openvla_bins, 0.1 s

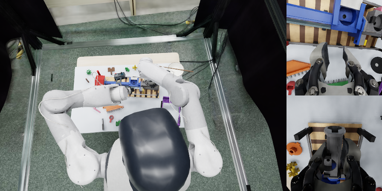R 81 -74 1262, 28 33 90, -3 94 -34, 29. L -92 -36 1221, 20 -13 97, 95 -20 -23, 29. Camera 1235, 0 -34 -94

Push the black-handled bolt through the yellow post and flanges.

127 126 121 129 128 130 70 126 132 127 122 129 115 56
